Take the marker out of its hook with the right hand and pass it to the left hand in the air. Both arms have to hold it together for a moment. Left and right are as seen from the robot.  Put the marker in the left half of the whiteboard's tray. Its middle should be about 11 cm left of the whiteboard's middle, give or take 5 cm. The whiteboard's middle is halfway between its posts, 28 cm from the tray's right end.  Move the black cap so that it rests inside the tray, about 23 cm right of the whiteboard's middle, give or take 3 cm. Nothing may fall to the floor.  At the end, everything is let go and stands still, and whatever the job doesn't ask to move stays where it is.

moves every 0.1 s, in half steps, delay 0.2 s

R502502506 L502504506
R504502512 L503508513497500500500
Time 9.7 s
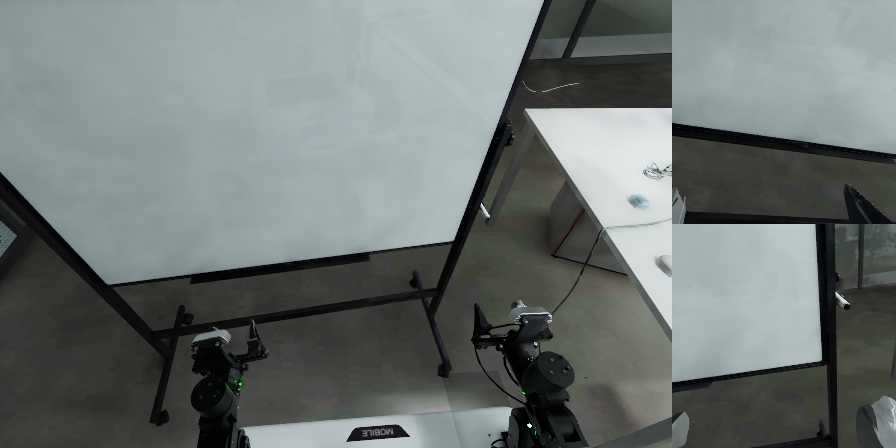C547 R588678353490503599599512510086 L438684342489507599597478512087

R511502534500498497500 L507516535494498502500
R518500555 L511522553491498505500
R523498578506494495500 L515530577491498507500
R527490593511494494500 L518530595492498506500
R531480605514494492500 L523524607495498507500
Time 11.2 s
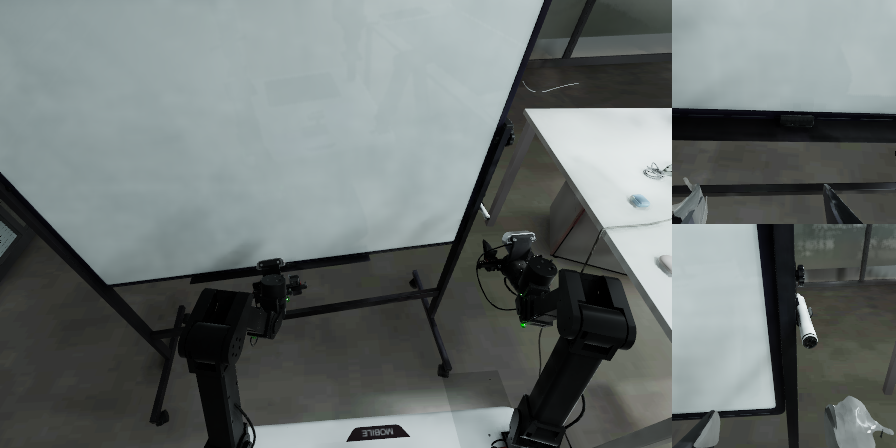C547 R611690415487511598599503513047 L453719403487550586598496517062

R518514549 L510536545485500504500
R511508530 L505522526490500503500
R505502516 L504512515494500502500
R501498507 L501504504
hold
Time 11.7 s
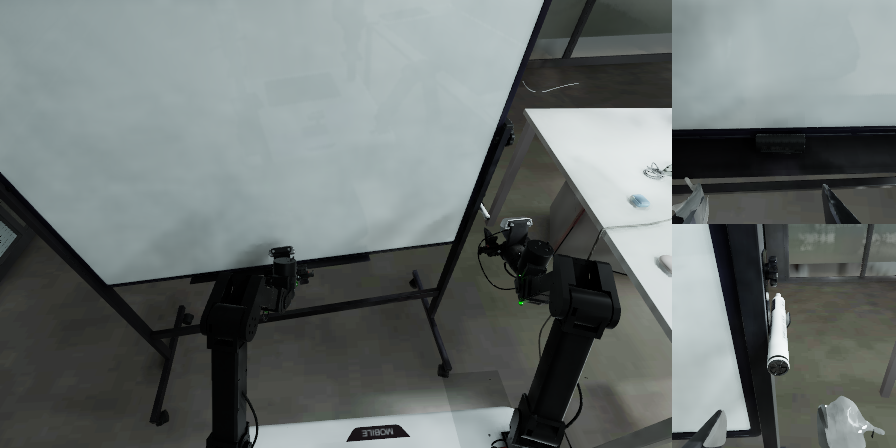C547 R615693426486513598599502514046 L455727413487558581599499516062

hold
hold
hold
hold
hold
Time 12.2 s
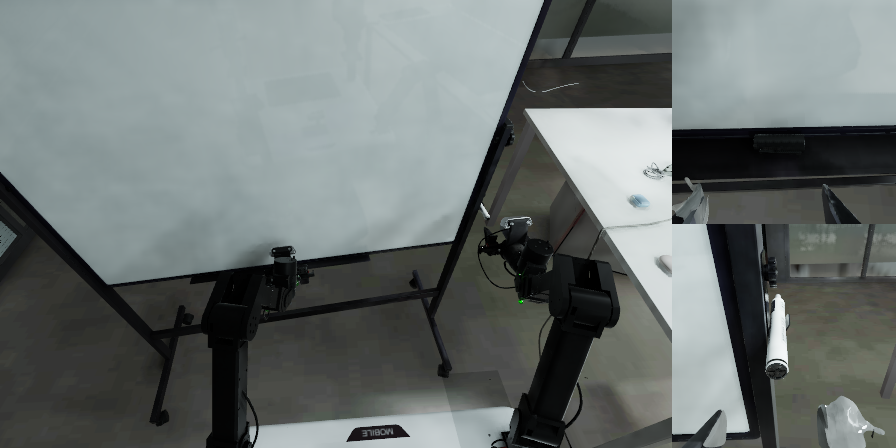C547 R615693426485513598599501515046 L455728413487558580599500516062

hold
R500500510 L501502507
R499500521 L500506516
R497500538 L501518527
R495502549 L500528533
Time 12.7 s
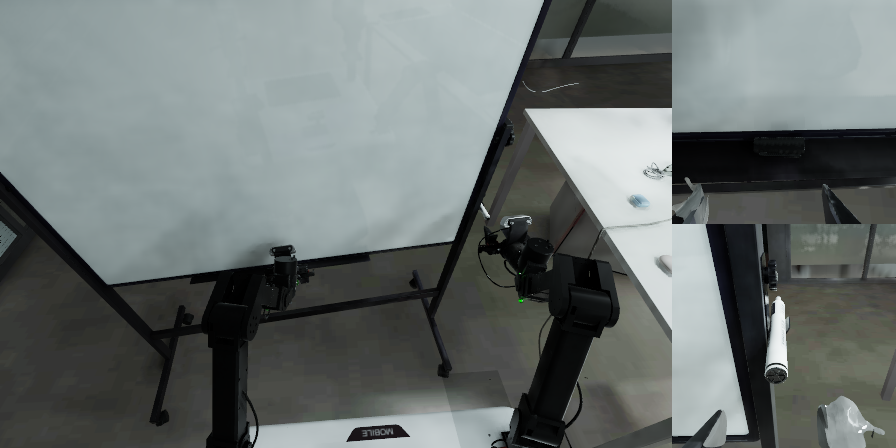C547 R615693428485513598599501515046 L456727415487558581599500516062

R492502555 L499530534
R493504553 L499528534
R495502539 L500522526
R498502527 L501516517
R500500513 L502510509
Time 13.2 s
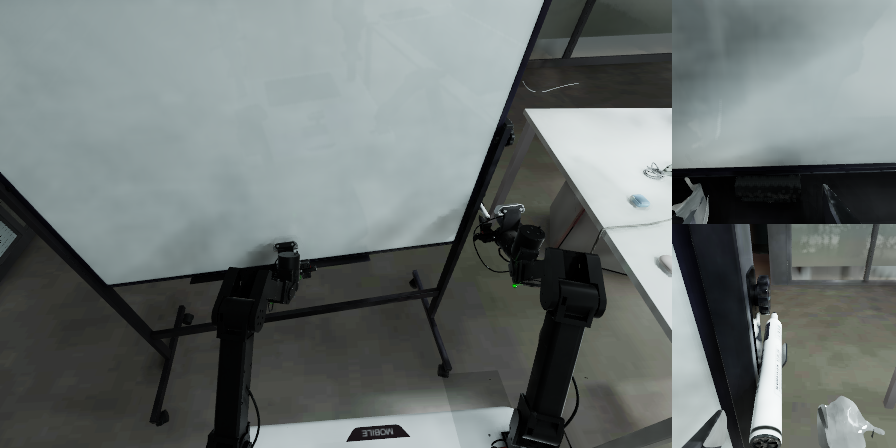C547 R614693440485513598599500515046 L456733423486558580599500517062

R501502504 L502504503
L502504499
L502504499
hold
L502504499
hold
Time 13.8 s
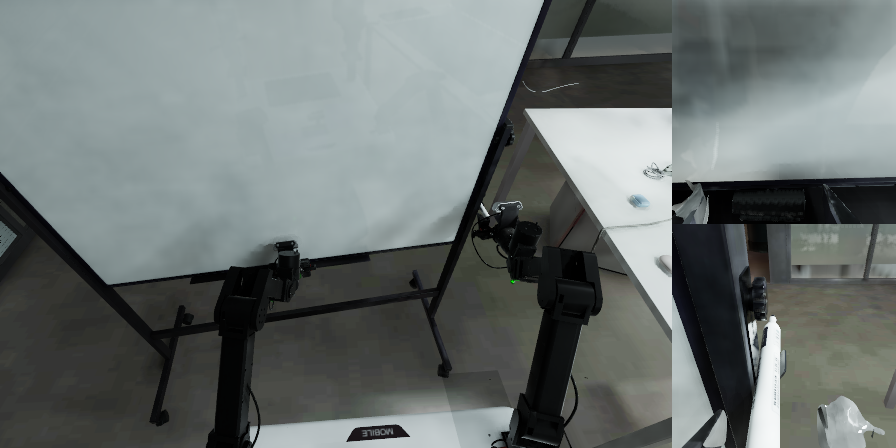C547 R614693441485513598599501515046 L456734424486558580599500517062

hold
hold
hold
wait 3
R500498500499502498460 L501500502500500500462
R500498500499502498460 L501500502500500500462
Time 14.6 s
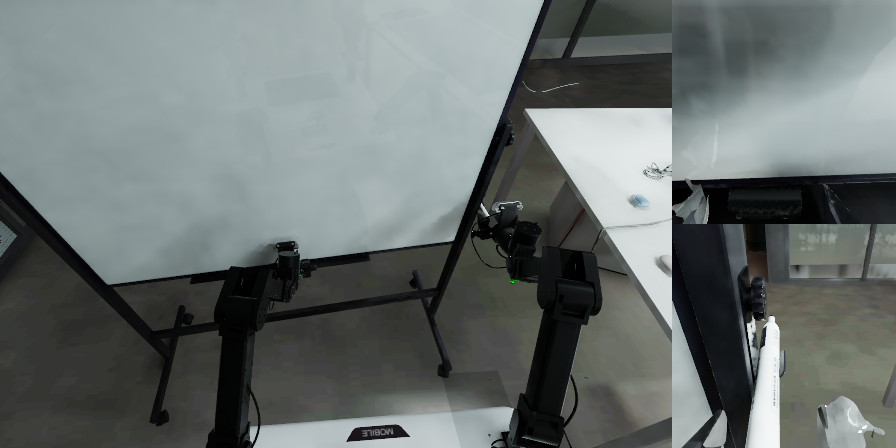C547 R614693441486513598599500514046 L456734424487558580599500516062

R500500500500500500469 L498498501500500500475
R503498500500500500486 L498496501500500500489
R500498500500500500487 L501498502500500500489
R500498500500500500487 L501498502500500500489
hold
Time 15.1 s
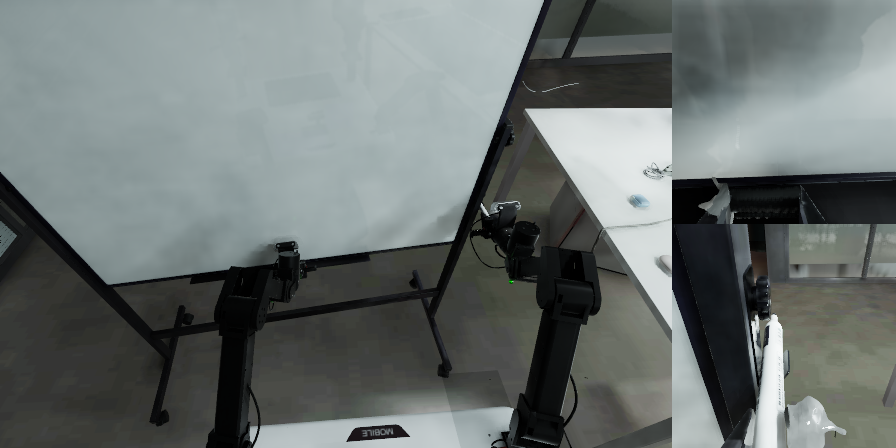C547 R613693441486514598599500514014 L456735424487558580599500516036

hold
R500492500 L500494497
R500486500 L500488497
R499480498 L512482496
R499474498 L522478496
R502478486 L557482501
R503486472 L585488507
R506492452 L608492512
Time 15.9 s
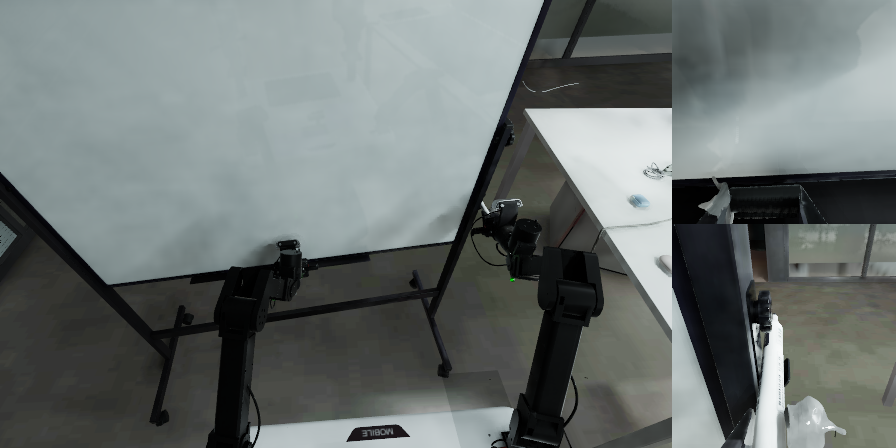C547 R613690440486514598599501514014 L460732424487559580599501515036

R509490440 L613504508
R509484434 L612508507
R508484433 L611504509
R508486433 L609504509
R508488433 L606504509
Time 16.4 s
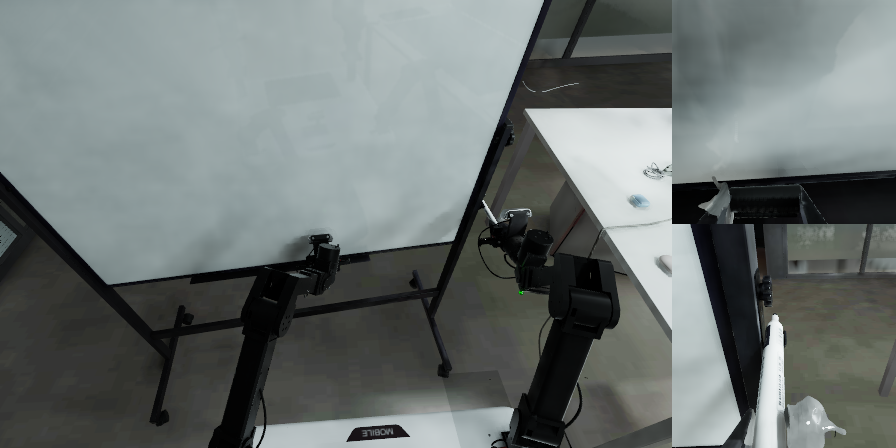C547 R615690426487515598599502513014 L489730428489558581599501514036

R508488433 L587510508498494501490
R508490435 L573514506497494502490
R505490445 L541520506497494502490
R503492455 L517522505
R501494472 L502518503
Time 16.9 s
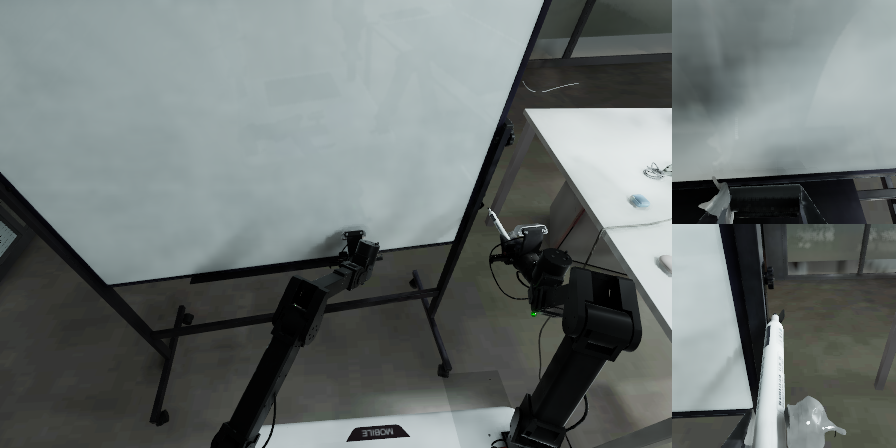C547 R618688411487515598599502513014 L511731431488558581599501514036

R499496483 L495512504
R499496493 L492504503
R499496496 L496500501
L494500499
L494500499
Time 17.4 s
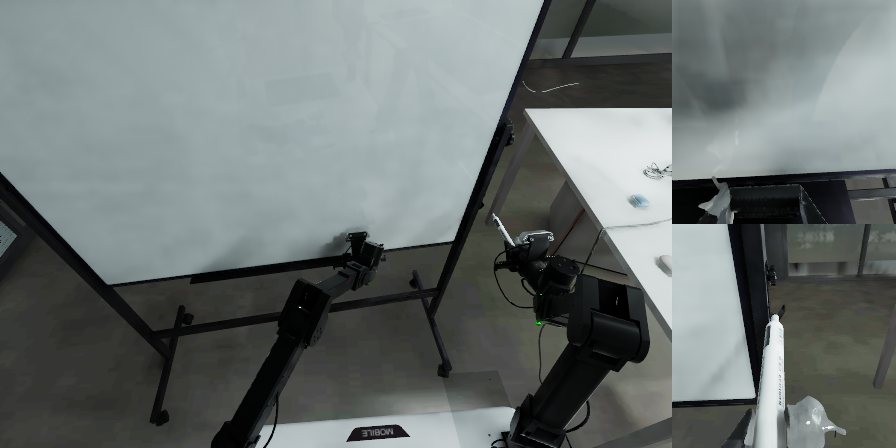C547 R618687407486514598599502514014 L512734432487559580599501515036

L494500499
hold
hold
hold
hold
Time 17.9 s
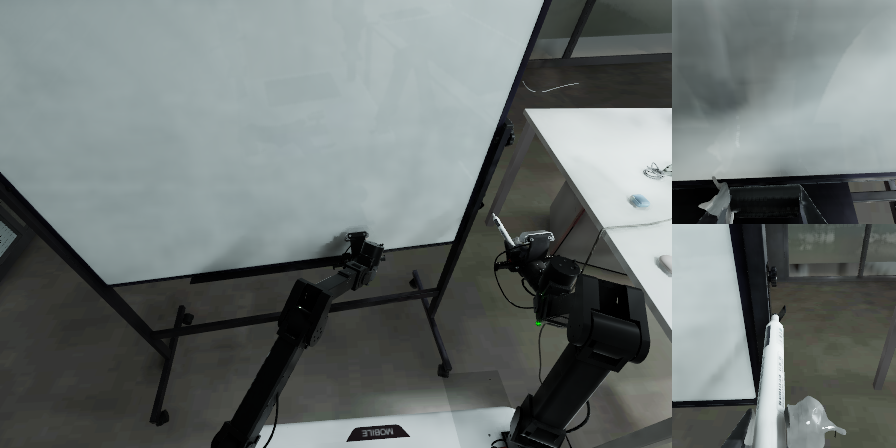C547 R618687407486514598599501514014 L511734432486558580599501516036

hold
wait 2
R494502499500498500490 L500500500500500500514
R492504499 L500500500500500500507
R472510497500492500490 L500500500500500500525
R455514495500486500490 L500500500500500500519
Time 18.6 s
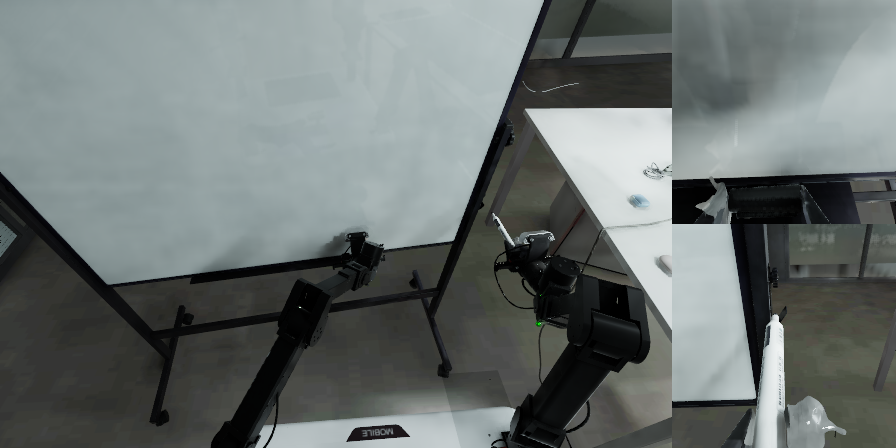C547 R618687406485513598599501515014 L511734432486558580599502516044

R426524490499478498490 L502498499500500500512
R409530487499474498490 L502496499
R389538485497468500490 L502482496
R382540483498466501490 L502470493
R376542481500464500490 L502456486502500496500
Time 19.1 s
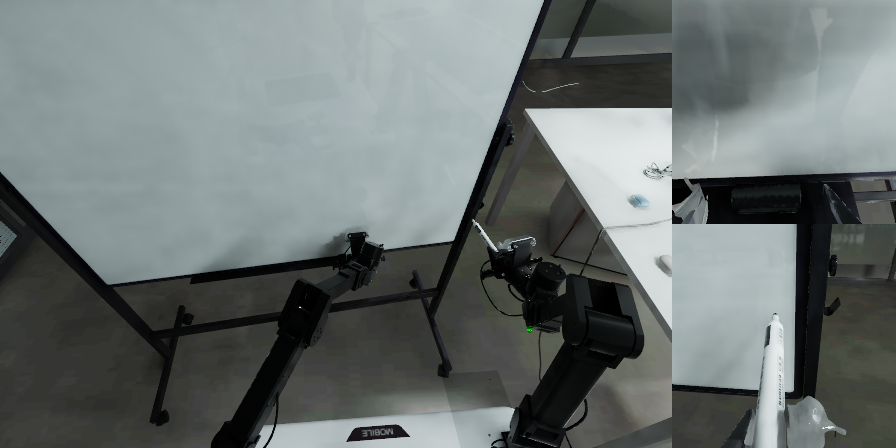C547 R601692404469514594595500531014 L511734431486559580599502516063

R373540480500462500490 L501450482504498489500
R372538479500462500490 L494458467506492472500
R372540479499464498490 L490466455508486458500
R373542477499464498490 L487466441507482441500
R374542479499464498490 L487464434505480432500
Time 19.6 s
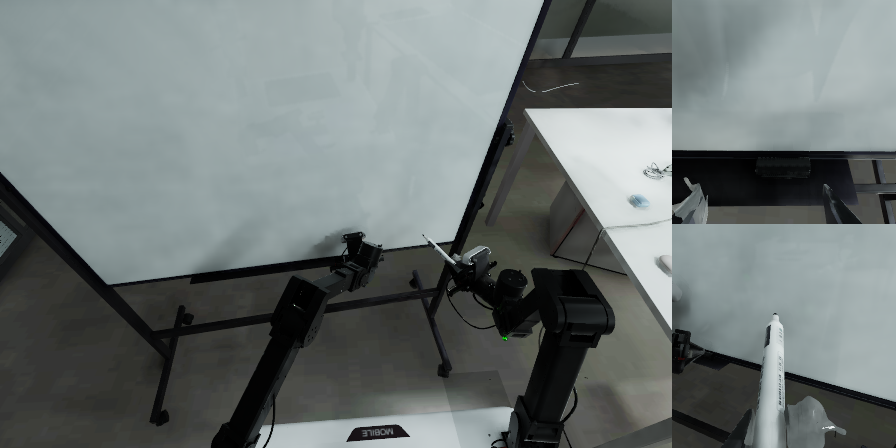C547 R570701399442514580581501558014 L508728423488560579597491522063

R374542479500464500490 L486462430505478428500
R374542479500464500490 L483464430503476426500
R376542478499464498490 L482466425499476424500
R377540476499464498490 L483466427495476425500
R385542476497466500490 L483466427492476428484
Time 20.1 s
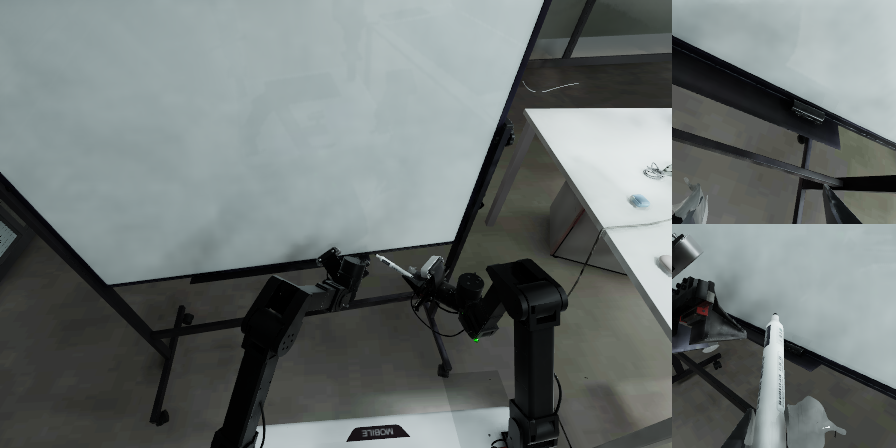C547 R540710394421514560560500580014 L501722404503562579575446539063

R390546477496468498490 L485468428491476431484
R406540480496472498490 L485474435489478437491
R417536481495474497490 L488476443490480445500
R438532485495480497490 L492482458491486459500
R452528487496486498490 L498486471494492469500
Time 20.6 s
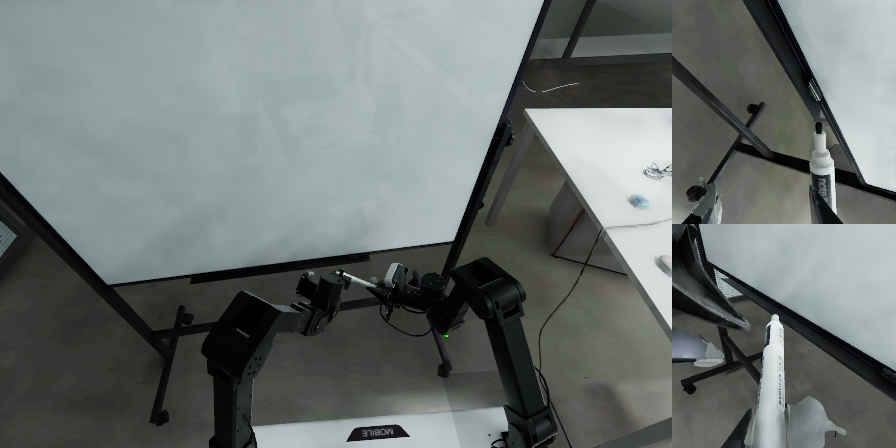C547 R516717390409514538539499592014 L496716387518563576532423556048

R469524489496490498490 L502490486496496482500
R478518492496494498490 L505492493499500488500
R491512495 L504496499501502494500
R496512495 L504498499
R498512497 L506496501
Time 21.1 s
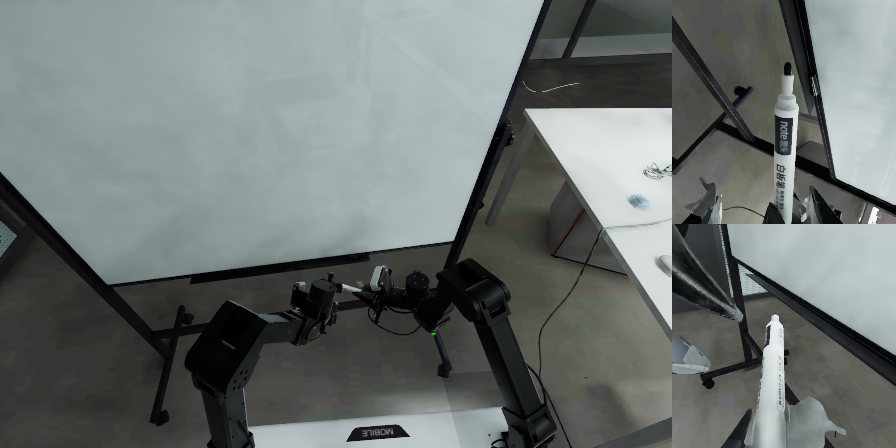C547 R508720388406514532532500595014 L495715383522563575519422560048

R498512497 L506496501
R498512497 L504498502
R498510497 L503498500
R499508498
R500504500
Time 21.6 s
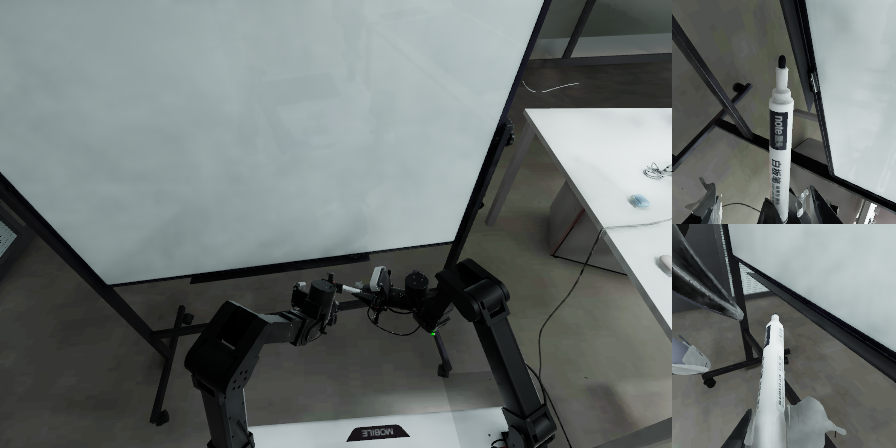C547 R508720388406515531532500595014 L495715383523562575519422559048

hold
hold
hold
L505506509
L508514519
L512522531
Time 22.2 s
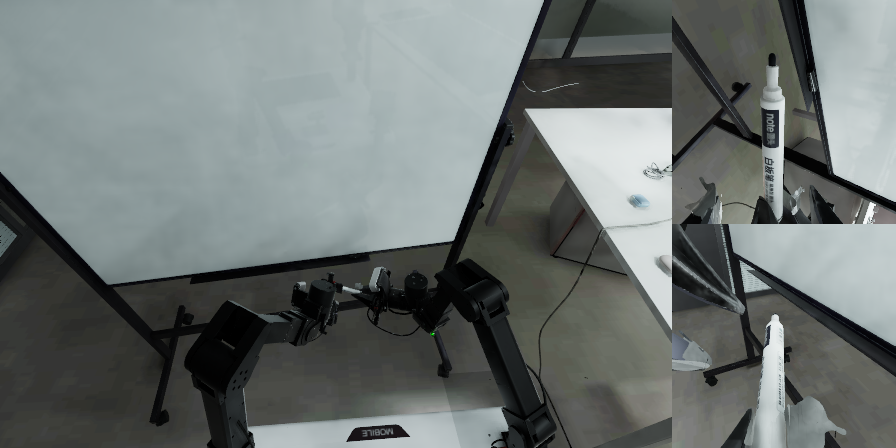C547 R508721388406516531532501595014 L496715383523562575519421559048

L515528539
L516524533
L511518524
L505508513
L502504506
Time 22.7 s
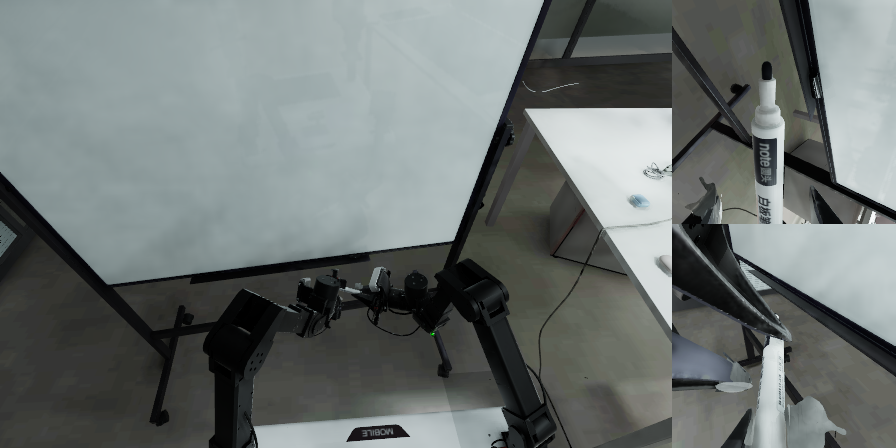C547 R508721388406516531532501595014 L498720390523562575519422559048

hold
hold
L501502502500500500460
L501502502500500500460
L501502502500500500466
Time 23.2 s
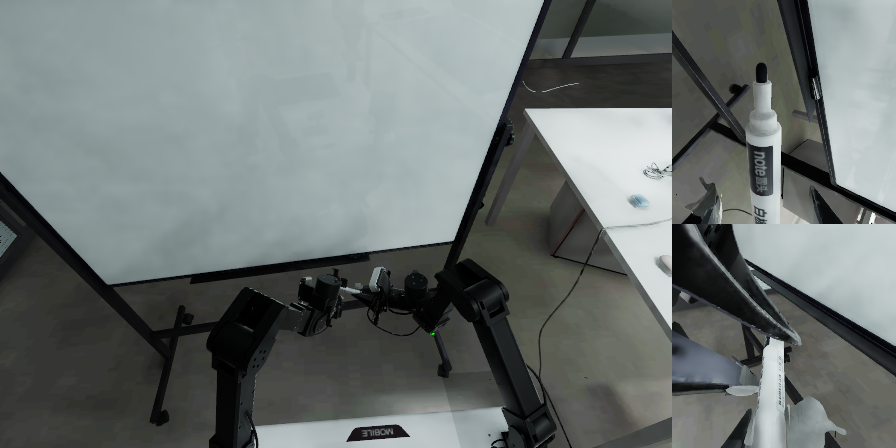C547 R508721388406516531532501595014 L499720391523562575519421559034

L500502500498500501485
L500500500498500501486
L499502498498500501486
L497502500
hold
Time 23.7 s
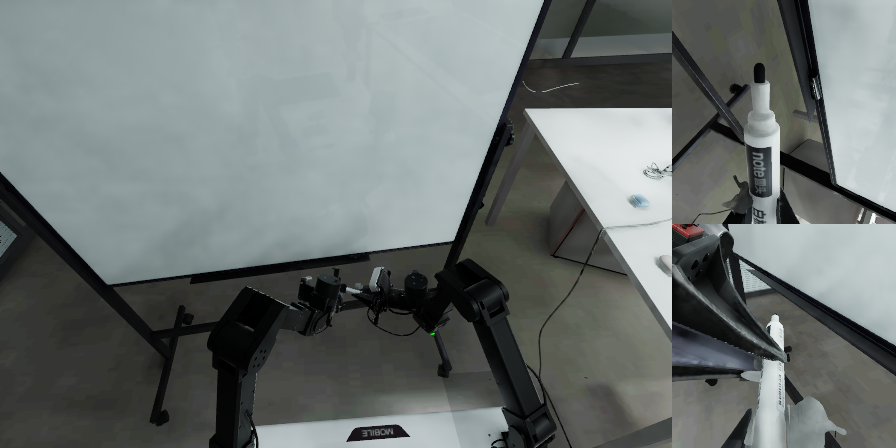C547 R508721388406516531532501595014 L499720391523562575519422559014

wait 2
R499500498500500500540
R499500498500500500540
R500500500500500500538
R500500500500500500518
R500500500500500500505
hold
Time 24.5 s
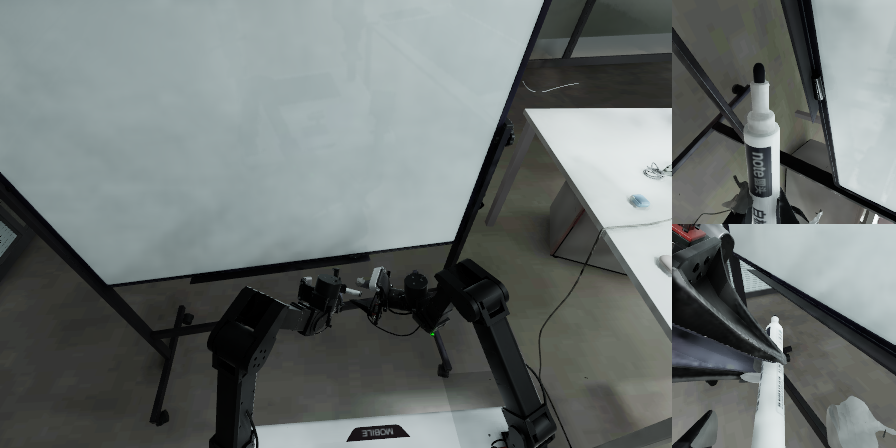C547 R508721388406516531532501595060 L498721391523563574519422560014

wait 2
R502500499
R504500499 L498498501
R518498494 L482500506502496499490
R530498489 L467500510500492500490
R543494487 L438502518497486500490
R547490486 L418504521497484500490
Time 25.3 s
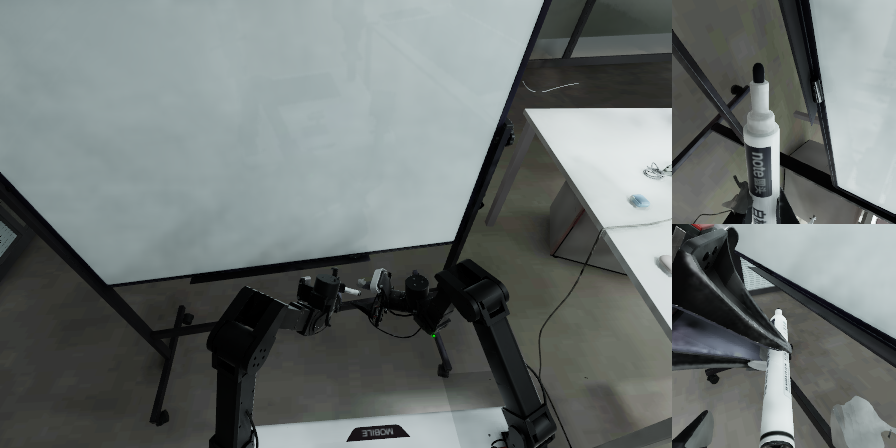C547 R511722386406517531532502595060 L496721392522562575518422560014

R548490483 L399506523496482501490
R546490484 L394506527496480501490
R540492486 L393506528496480501490
R533492487 L391508527494480502490
R517492492 L394508527494480502490
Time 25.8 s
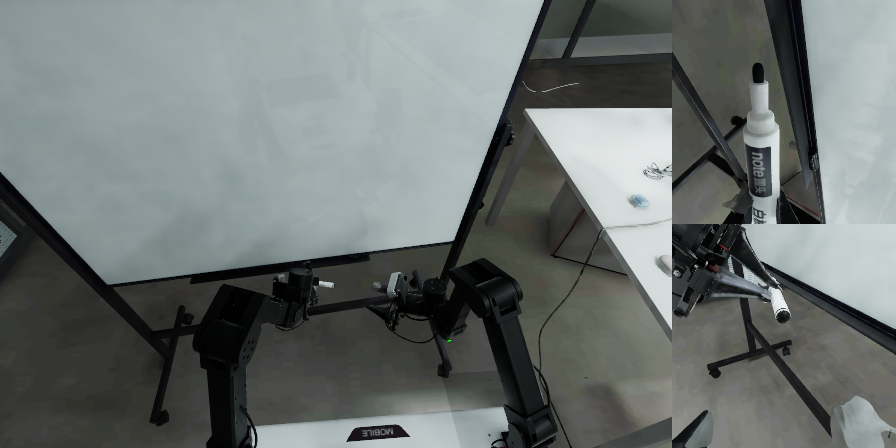C547 R522722383407516531532502595060 L472722399509564576508423564014

R506492495 L394512527493480501490
R500494497 L394514524493482501490
R500494497 L394514524494482499490
R502494499 L403512522494482499490
R499496498 L412512521494484499490
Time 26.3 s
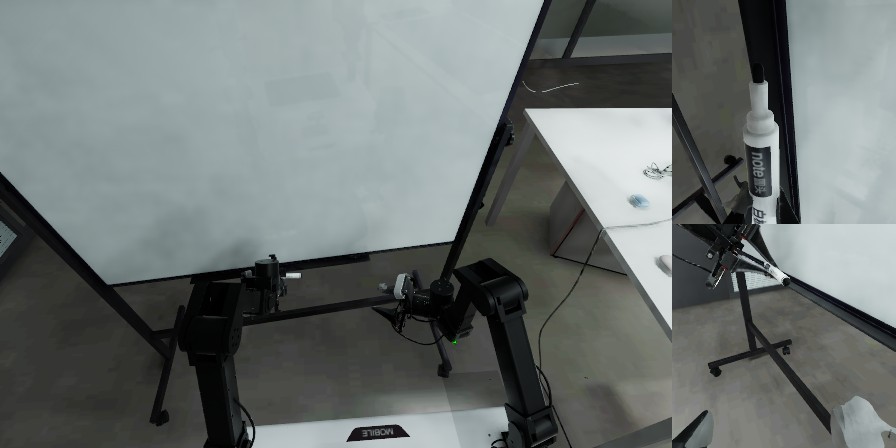C547 R524721382406516531532502595060 L446723406496566575497425566014

R500498500 L431510516494488499490
L449510512494490499490
L471508505494494499490
L484508502
L494506499
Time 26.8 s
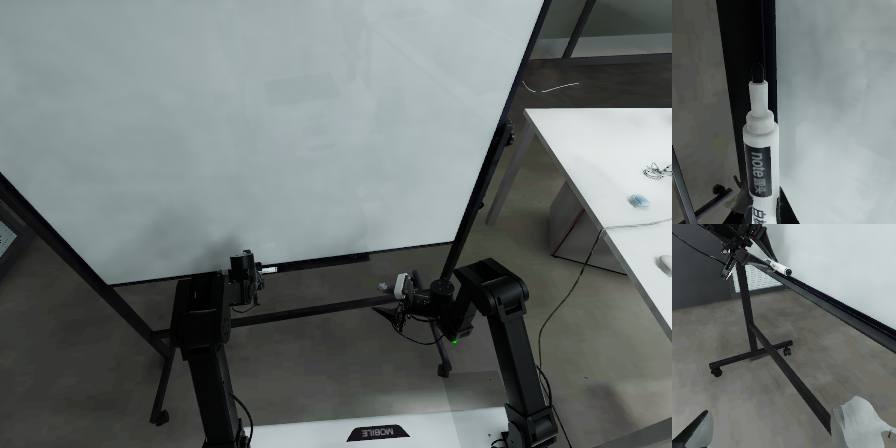C547 R524721382406516530531501595060 L430724410488568572489427567014

L499506498
L500504497
L500504497
L500504497
L500504497
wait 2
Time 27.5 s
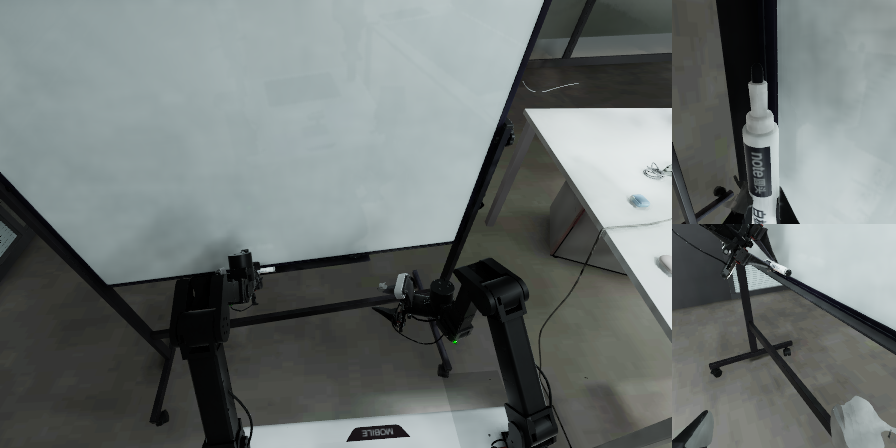C547 R524721382406516530531501595060 L429725410488569572489427568014

hold
hold
L499506506
L499508511
L496516518
L496520524
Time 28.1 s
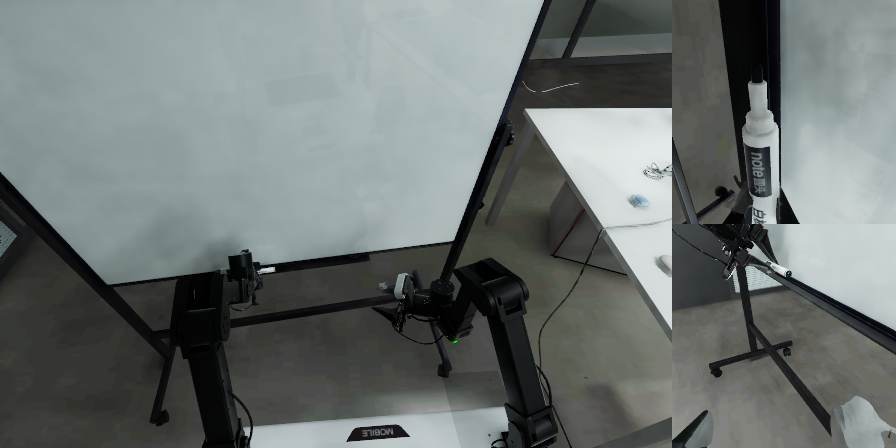C547 R524721382406516530531501595060 L429726411488569571489428568014

L495522527
L497518528
L497512522
L498508514
L499500508
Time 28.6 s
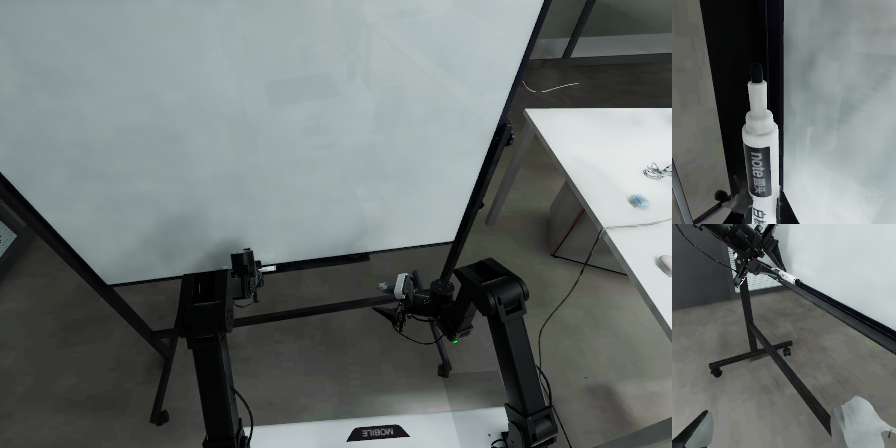C547 R524721382406516530531501595060 L428731417488570571489428569014

L499498506
L498496504
hold
L500496503
L501496502
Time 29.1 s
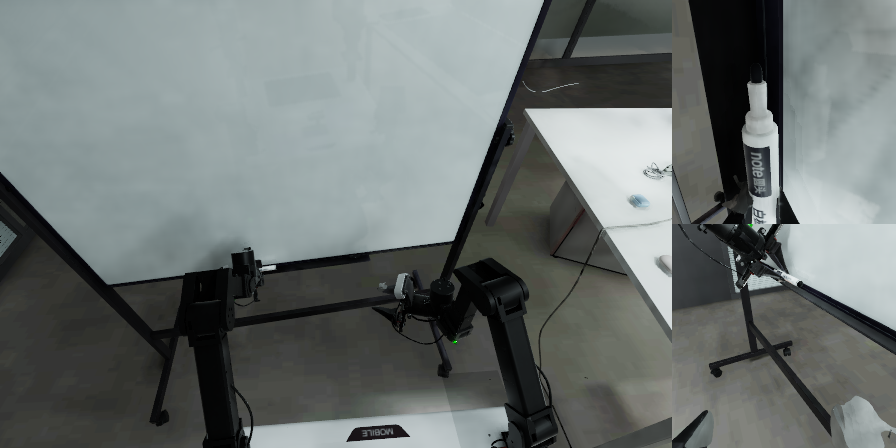C547 R524721382406516530531501595060 L428732417488570571489428569014

hold
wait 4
L500500500500500500514
L500500500500500500510
L500500500500500500508
hold
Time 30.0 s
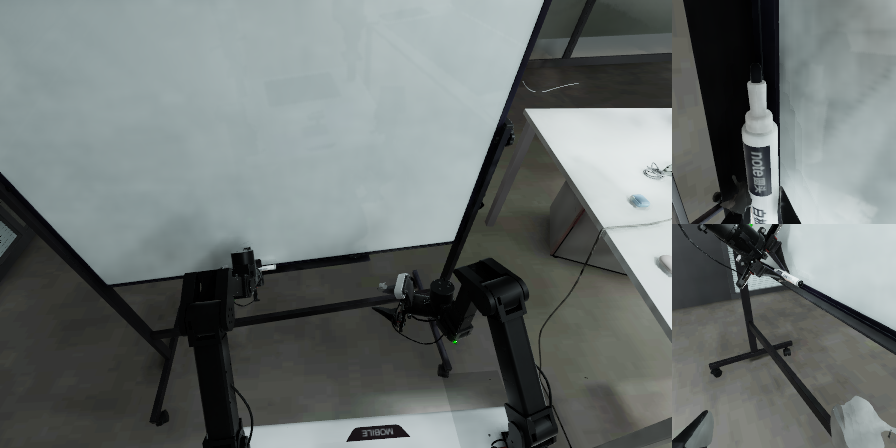C547 R524721382406516530531501595060 L428731418488569571489428568024

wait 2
L500498500
L500496500
L500488497
L501478494
L502466483
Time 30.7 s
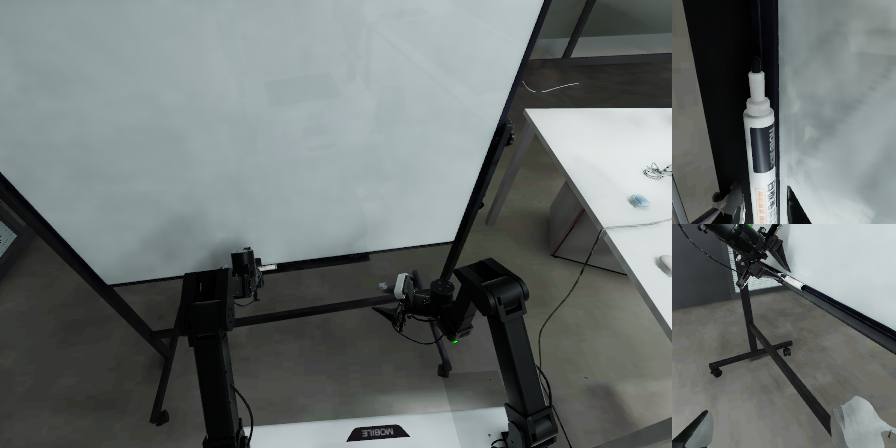C547 R524721382406516530531501595060 L428731417488569571489428568024

L505462473
L506462459498500501536
L507464451498498501536
L509468450497498500522
L507468451
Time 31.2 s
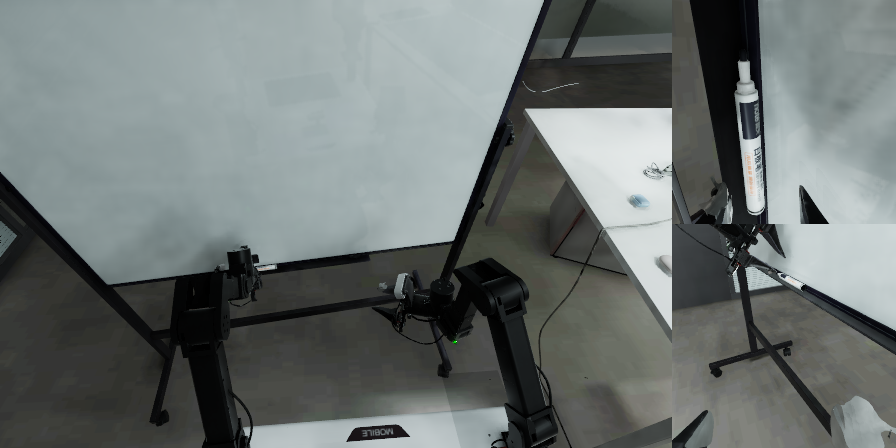C547 R524721382406516530531501595060 L429722411488568572489427568055

L503478462
L502486473
L502496486
L499500493
L499502496
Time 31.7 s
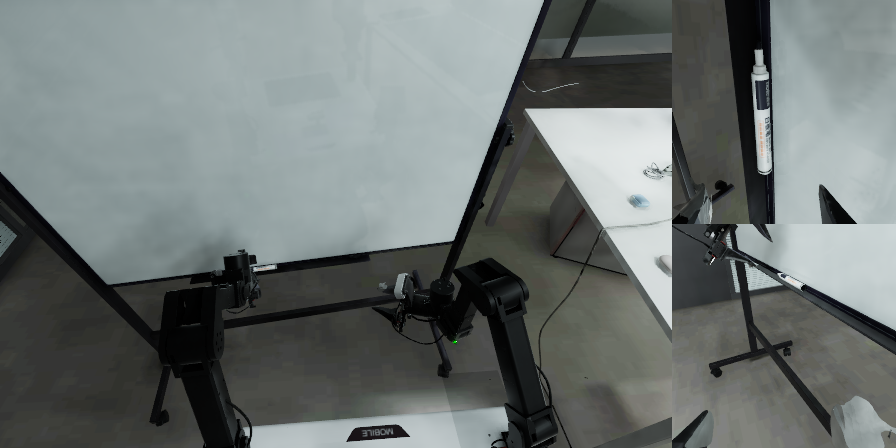C547 R524721382406516530531501595060 L430716403488569572489427568059

L499502496
hold
hold
hold
hold
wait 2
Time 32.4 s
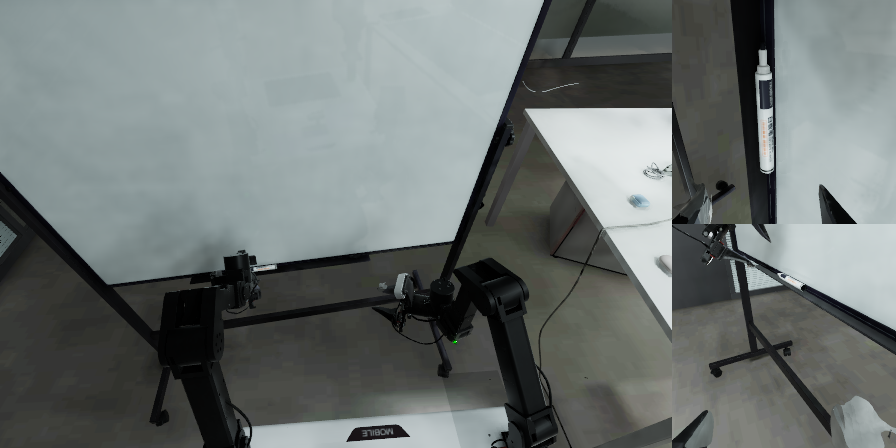C547 R524721382406516530531501595060 L430717403488569571488428568059

hold
hold
hold
hold
hold
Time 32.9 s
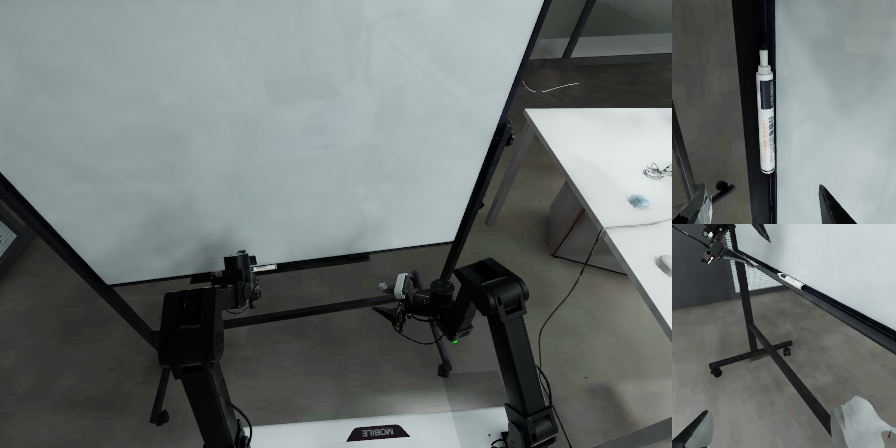C547 R524721382406516530531501595060 L430717403488569571488428568059

hold
hold
hold
hold
hold
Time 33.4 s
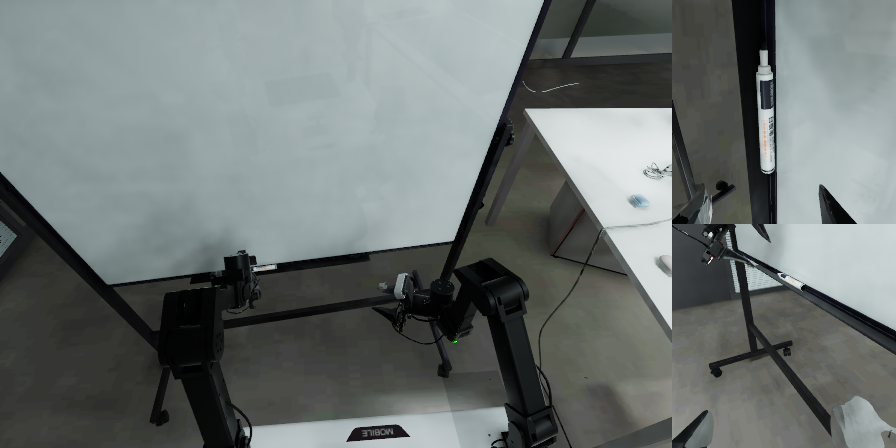C547 R524721382406516530531501595060 L430717403488569571488428568059

done
